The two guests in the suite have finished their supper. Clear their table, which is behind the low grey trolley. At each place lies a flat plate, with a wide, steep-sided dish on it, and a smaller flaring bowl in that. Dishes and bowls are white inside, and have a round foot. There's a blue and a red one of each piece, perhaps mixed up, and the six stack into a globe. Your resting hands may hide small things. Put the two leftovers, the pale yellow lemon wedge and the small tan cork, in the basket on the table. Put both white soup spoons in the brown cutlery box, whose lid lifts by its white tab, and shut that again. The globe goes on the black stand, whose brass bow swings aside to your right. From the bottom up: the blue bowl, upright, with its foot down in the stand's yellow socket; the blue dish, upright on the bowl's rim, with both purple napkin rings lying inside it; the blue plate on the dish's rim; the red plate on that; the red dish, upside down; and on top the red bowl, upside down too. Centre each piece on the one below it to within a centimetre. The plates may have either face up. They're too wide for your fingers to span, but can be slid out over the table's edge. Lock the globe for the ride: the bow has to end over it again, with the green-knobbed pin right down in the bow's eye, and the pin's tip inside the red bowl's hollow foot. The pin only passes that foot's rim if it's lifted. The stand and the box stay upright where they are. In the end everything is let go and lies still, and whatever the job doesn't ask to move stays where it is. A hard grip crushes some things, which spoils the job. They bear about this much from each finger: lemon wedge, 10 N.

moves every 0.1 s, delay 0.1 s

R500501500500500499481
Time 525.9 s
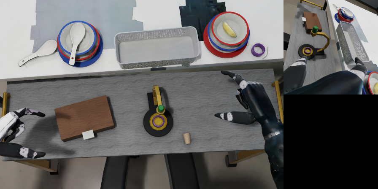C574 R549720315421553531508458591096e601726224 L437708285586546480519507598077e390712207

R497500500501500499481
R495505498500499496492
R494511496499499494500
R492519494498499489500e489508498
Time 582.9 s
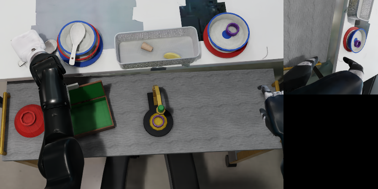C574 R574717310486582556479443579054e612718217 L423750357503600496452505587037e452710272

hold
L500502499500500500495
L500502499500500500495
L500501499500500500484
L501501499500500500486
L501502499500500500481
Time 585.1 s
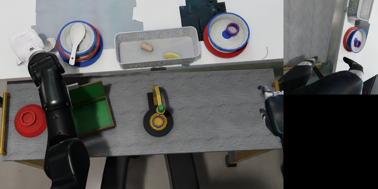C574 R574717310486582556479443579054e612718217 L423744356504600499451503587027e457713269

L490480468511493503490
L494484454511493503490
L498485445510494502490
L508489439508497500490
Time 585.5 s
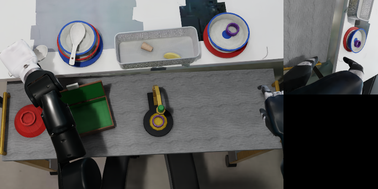C574 R574717310486582556479443579054e612718217 L421735340501599514443489582027e464724257

L515494435505498498490
L526504438500501496490
L533511443497504494490e510523449
L540522453492508493490e502519454
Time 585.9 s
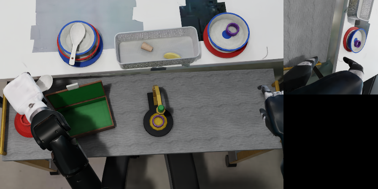C574 R574717310486582556479443579054e612718217 L434737315508599514446493584027e474733238

L541530460487510494490
L542536472483512495490
L545539482480514496490e500504488
L538538492479513498490e491503500
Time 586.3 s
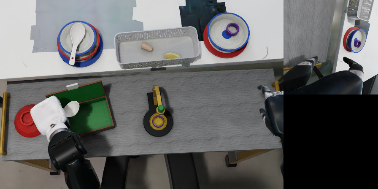C574 R574717310486582556479443579054e612718217 L452752305516598487461518590027e476736230

L530536498480512501490
L516531504486508502490
L510526509492505501490
L501520509497502501490
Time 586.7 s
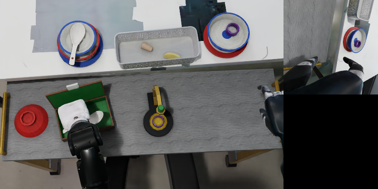C574 R574717310486582556479443579054e612718217 L459765306514593467471536589027e474737231

L498515508e485503503
L496508506e485503501
L496504503
L498500502
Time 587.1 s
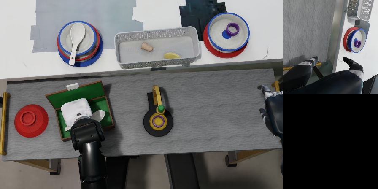C574 R574717310486582556479443579054e612718217 L458769307514593467470536588027e471737232

L499498502
L498498502
L498498502
L498498502
L499498502
hold
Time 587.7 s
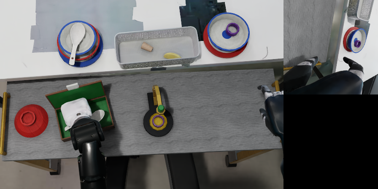C574 R574717310486582556479443579054e612718217 L458768308513593467470536589027e471737232

hold
L499501500
L500503501
L500508502
L500513502
L499513501
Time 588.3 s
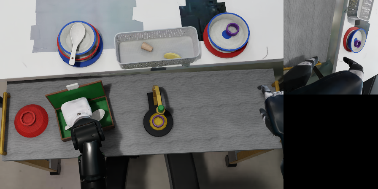C574 R574717310486582556479443579054e612718217 L458771309513594468470535589027e470737232

L499512501
L499507501
L499504500
L499501500500500500515e495501500
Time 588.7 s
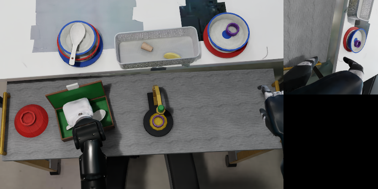C574 R574717310486582556479443579054e612718217 L458774309513594467471535589027e470737232

L500501499500499500515e495501500
L499501499500500500511
hold
hold
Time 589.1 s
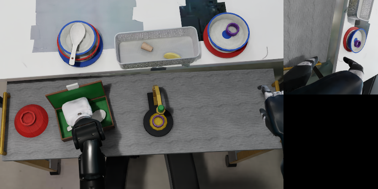C574 R574717310486582556479443579054e612718217 L458774309513594468470534589032e469737232

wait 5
L500499500
L500497500
L500492500
L501487499
